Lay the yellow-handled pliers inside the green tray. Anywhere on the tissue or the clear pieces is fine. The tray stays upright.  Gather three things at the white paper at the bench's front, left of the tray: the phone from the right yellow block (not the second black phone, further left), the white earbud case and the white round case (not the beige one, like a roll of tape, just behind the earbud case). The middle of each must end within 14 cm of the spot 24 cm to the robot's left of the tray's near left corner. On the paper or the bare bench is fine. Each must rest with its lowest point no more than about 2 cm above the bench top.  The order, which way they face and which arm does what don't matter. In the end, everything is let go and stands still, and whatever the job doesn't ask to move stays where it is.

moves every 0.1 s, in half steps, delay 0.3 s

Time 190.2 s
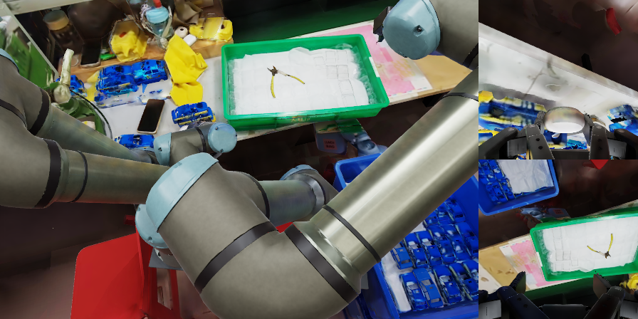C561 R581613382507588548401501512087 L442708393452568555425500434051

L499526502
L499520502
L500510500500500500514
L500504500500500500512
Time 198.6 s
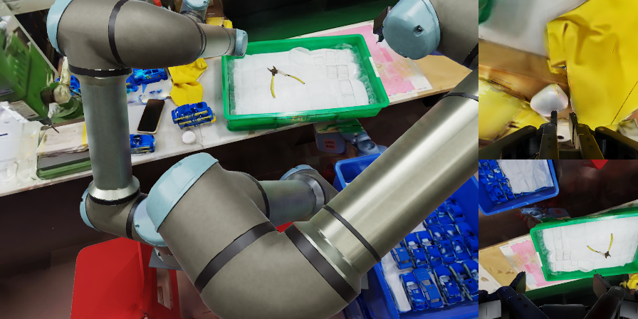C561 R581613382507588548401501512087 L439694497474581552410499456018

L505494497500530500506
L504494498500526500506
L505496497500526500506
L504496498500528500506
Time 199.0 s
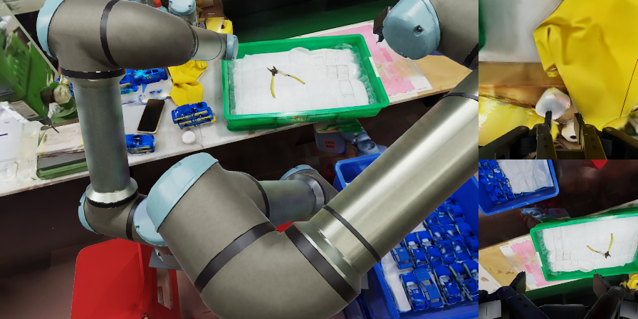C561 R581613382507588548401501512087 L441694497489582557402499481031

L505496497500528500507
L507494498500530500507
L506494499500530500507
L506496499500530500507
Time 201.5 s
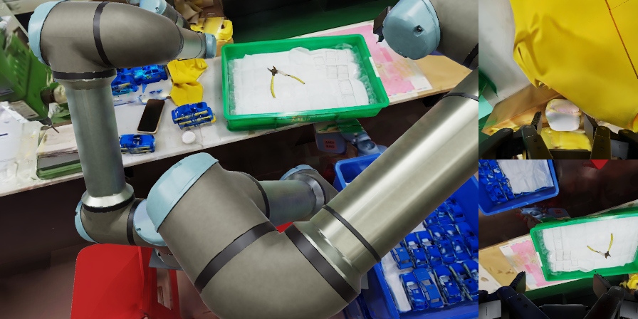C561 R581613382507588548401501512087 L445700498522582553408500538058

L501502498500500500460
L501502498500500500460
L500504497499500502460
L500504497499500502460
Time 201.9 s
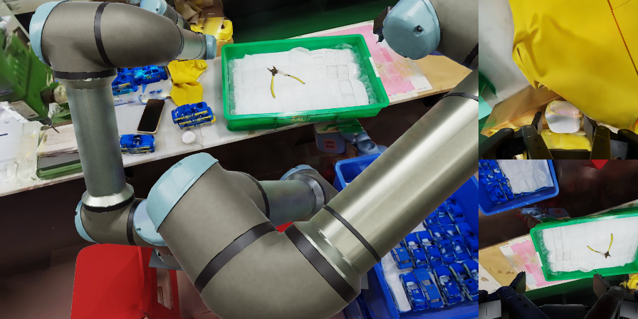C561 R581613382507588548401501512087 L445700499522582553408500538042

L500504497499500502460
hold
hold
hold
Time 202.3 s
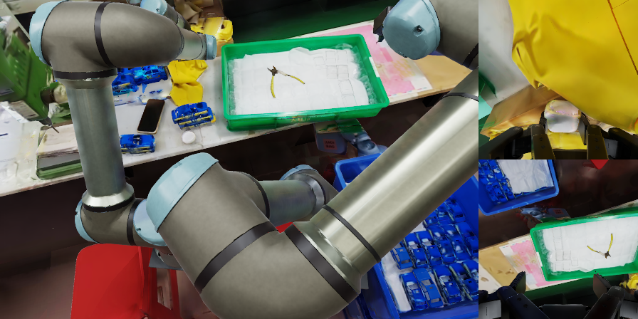C561 R581613382507588548401501512087 L445700499522582553408500538042

hold
L500492497
L501484496
L501474493
L502468494
L503470490
L503472490
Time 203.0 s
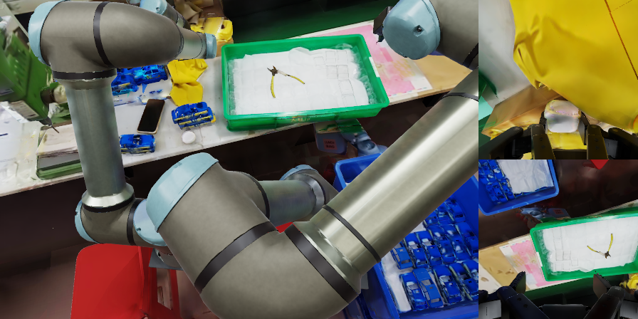C561 R581613382507588548401501512087 L446698498522582553408500538042

L503472487
L503472487
L506472487
L504472488
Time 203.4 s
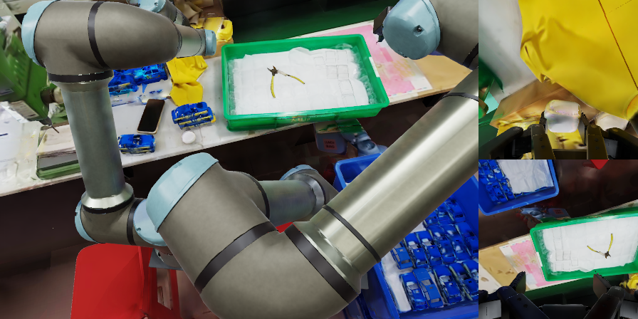C561 R581613382507588548401501512087 L446694496521582553408500538042

L503480492
L501490496
hold
hold
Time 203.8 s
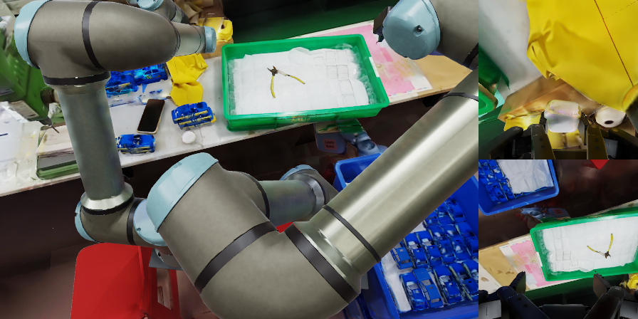C561 R581613382507588548401501512087 L446689494521582553408500538042

L500496500
L500496500
hold
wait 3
L495500491
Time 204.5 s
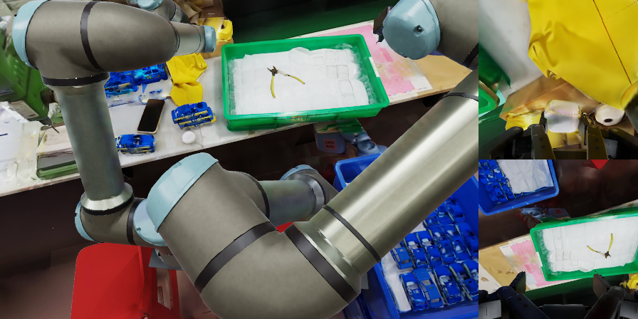C561 R581613382507588548401501512087 L447689494521582553408500538042

L480496467497506500490
L462494432495514503490
L444490394493522505490
L434492361492528507490
L429492332493534505490
L432496309495536503490
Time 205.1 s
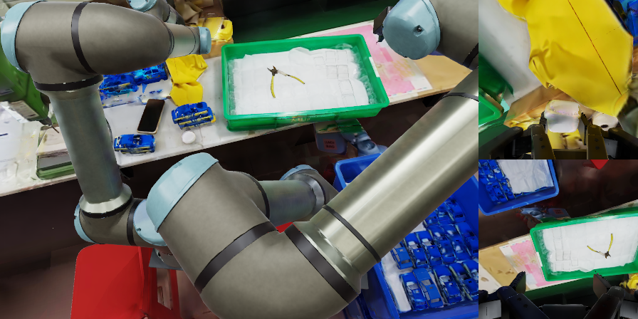C561 R581613382507588548401501512087 L441688483524584549411499545042

L441498290496538502490
L455504283496538499490
L469508282498538496490
L483512290502536494490
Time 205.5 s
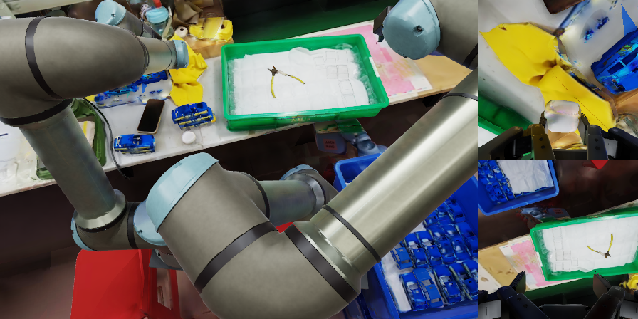C561 R581613382507588548401501512087 L429687450531586540422499563042

L497514304506532492490
L507516330506528492490
L512516359506522492490
L512514395505516494490
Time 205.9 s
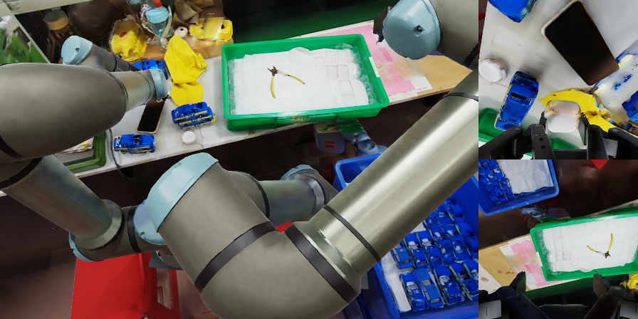C561 R581613382507588548401501512087 L425689411542585532439500579042

L508510435504508495490
L504504472
L502500494
hold
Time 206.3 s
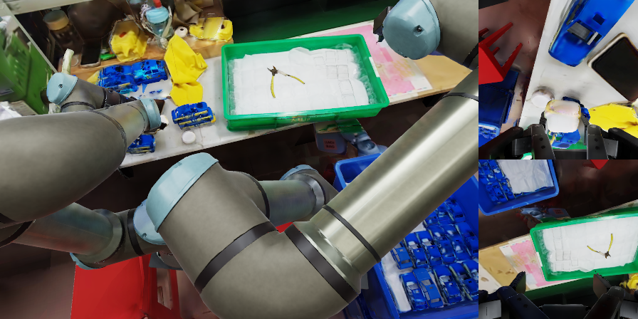C561 R581613382507588548401501512087 L427692390549582529448500586042

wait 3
L503512500500504500490
L504522501
L507530501500508500490
L507530501500506500490
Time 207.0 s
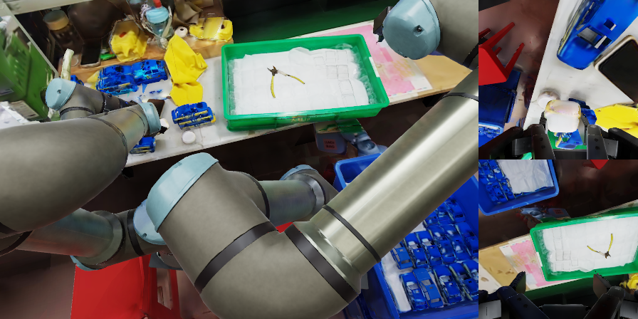C561 R581613382507588548401501512087 L427692389549582529449500586042

L507530501500508500490
L506530502500506500490
L506530502500506500490
L504530501500506500490
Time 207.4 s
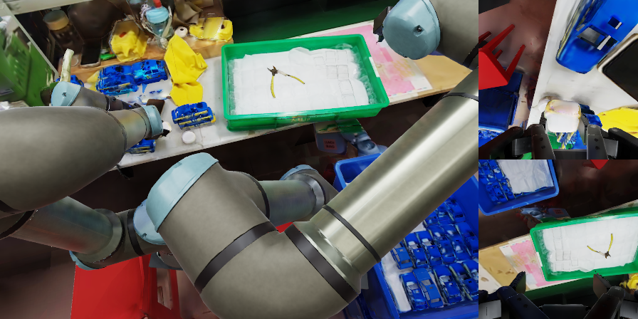C561 R581613382507588548401501512087 L428697389550582527452500588042

L506530499
L504530501
L503532500
L502532501
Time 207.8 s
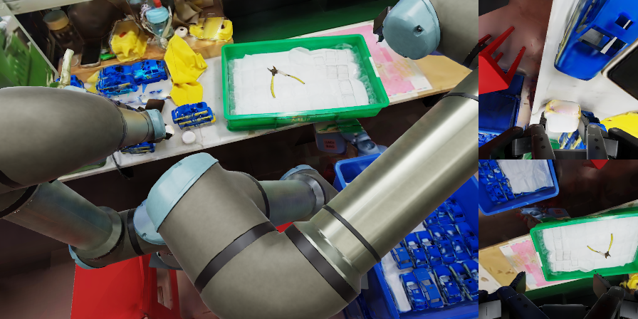C561 R581613382507588548401501512087 L429702389551582526456500590041

L501532498
L503530500
L501530498
L502528501
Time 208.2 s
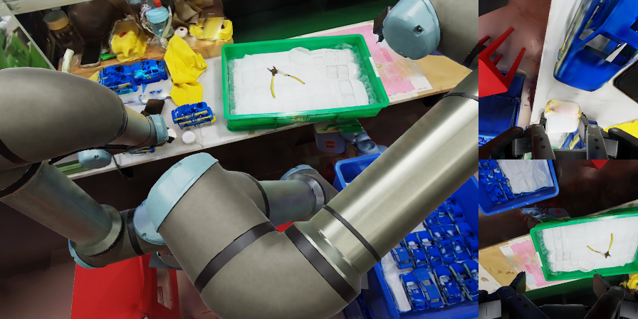C561 R581613382507588548401501512087 L430708390551582526456500590041

L500524500
L500520500
L498512499498502499515
L498506499498502499515
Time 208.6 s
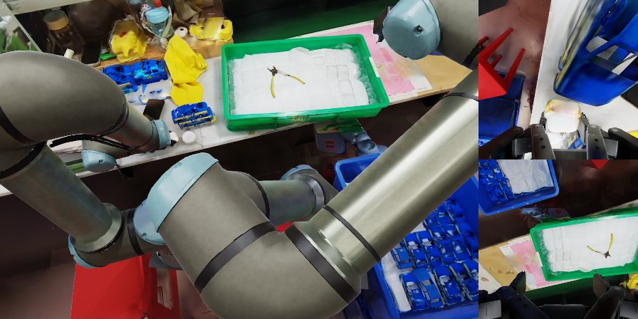C561 R581613382507588548401501512087 L430713390551582526456500590041

L500504497497502500515
L500502500499500502511
hold
hold
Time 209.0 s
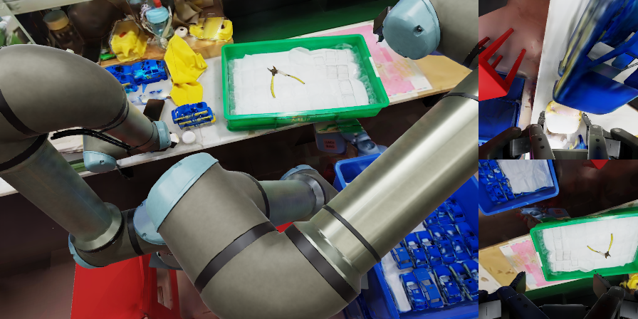C561 R581613382507588548401501512087 L430714389552582525457500590056

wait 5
L500488500
L498476499
L497466500
L497468500
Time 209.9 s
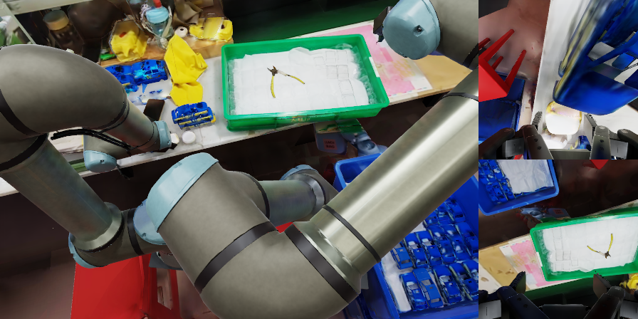C561 R581613382507588548401501512087 L430714389552582524457501590056

L497468500
L496468499
L493466499503500500508
L493466499503500500508
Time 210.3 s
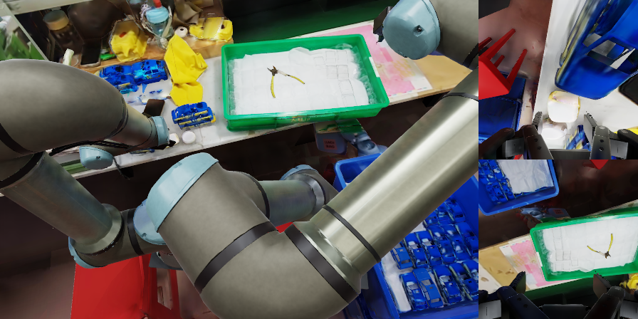C561 R581613382507588548401501512087 L430708389552582524457501590056

L494468498500500500514
L494468498500500500506
L491468498500500500512
L490468497500500500506
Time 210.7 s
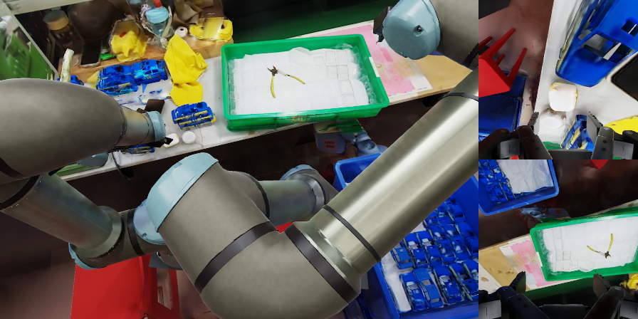C561 R581613382507588548401501512087 L429702388552582525457500590064

L491468498500500500511
L492468497500500500505
L492468497502500501510
L492466497500500500506
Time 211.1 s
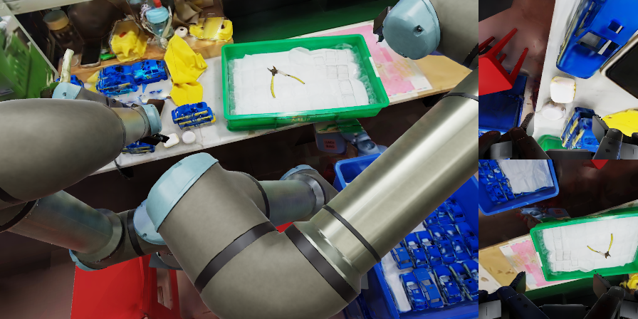C561 R581613382507588548401501512087 L427697388552582524457501590076

L496478499501500498506
L496490502
hold
hold
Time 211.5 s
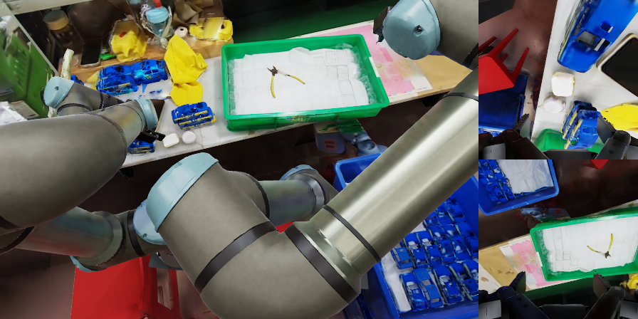C561 R581613382507588548401501512087 L426691387552582524457501590087

hold
hold
hold
hold
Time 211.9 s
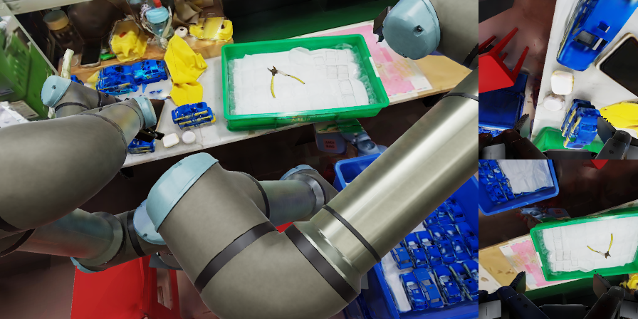C561 R581613382507588548401501512087 L426691387552582525457500590087

hold
hold
hold
hold
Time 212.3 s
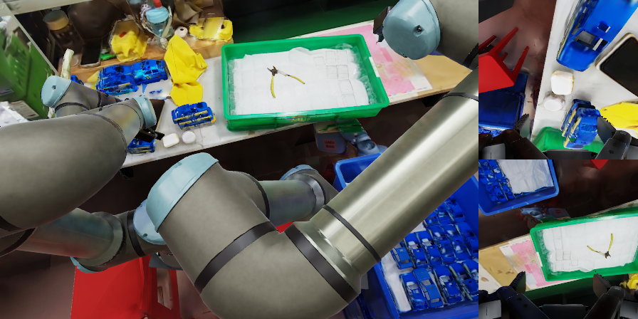C561 R581613382507588548401501512087 L426691387552582525457500590087

hold
hold
hold
hold
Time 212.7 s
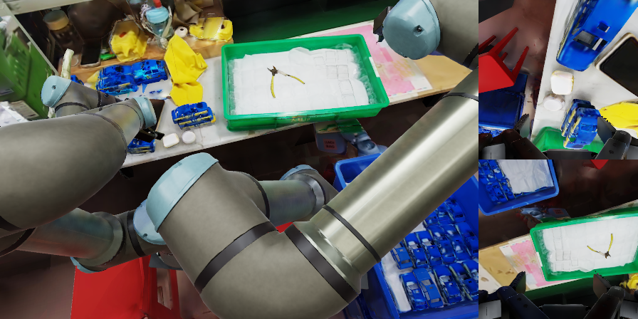C561 R581613382507588548401501512087 L426691387552582525457500590087

done
